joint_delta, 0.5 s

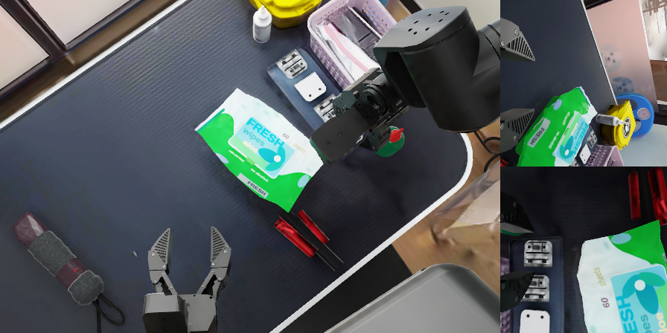R joints -105 -64 129 -142 -37 62 33, 293 -240 78, -1 0 -100, 99 12 -1, 51. L joints 47 33 -7 -159 17 45 6, 280 88 137, 71 -41 -57, -50 -86 0, 61. Camera 196 35 960, 15 -10 -98, -54 -84 0

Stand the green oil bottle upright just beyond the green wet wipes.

R256351718420846304817513 L500500500500500500500501
